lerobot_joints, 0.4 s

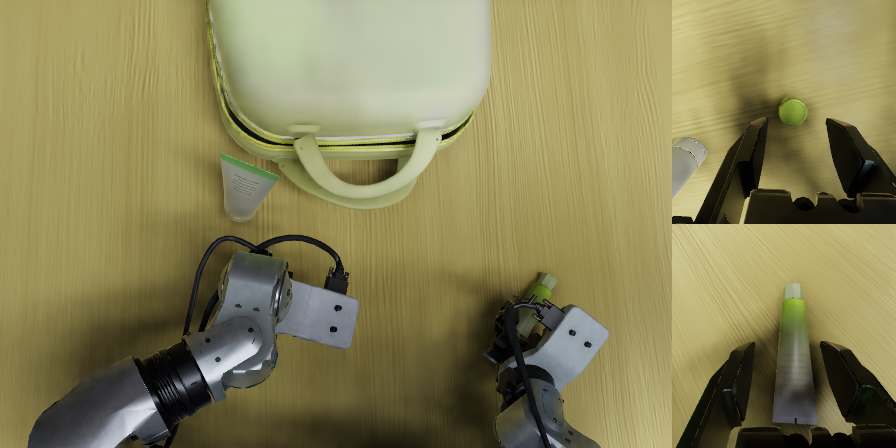R joints -1 -12 14 -38 57 33 -69, 234 -174 35, 66 -34 -67, -56 -82 -14, 50. L joints -59 61 -55 -25 8 50 -79, 234 122 44, -5 -16 -99, -97 22 1, 46. Camera 148 200 841, 23 -18 -96, -1 -98 19
{"right_j1.pos": -0.9, "right_j2.pos": -12.1, "right_j3.pos": 14.1, "right_j4.pos": -38.2, "right_j5.pos": 57.0, "right_j6.pos": 33.3, "right_j7.pos": -69.3, "right_grip.pos": 61, "left_j1.pos": -58.8, "left_j2.pos": 60.7, "left_j3.pos": -55.2, "left_j4.pos": -24.7, "left_j5.pos": 8.2, "left_j6.pos": 49.7, "left_j7.pos": -79.2, "left_grip.pos": 56}

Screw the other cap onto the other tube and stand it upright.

{"right_j1.pos": -4.7, "right_j2.pos": -12.6, "right_j3.pos": 11.5, "right_j4.pos": -27.8, "right_j5.pos": 55.3, "right_j6.pos": 30.3, "right_j7.pos": -62.9, "right_grip.pos": 56, "left_j1.pos": -58.6, "left_j2.pos": 58.9, "left_j3.pos": -61.7, "left_j4.pos": -20.0, "left_j5.pos": 6.5, "left_j6.pos": 46.6, "left_j7.pos": -70.5, "left_grip.pos": 50}
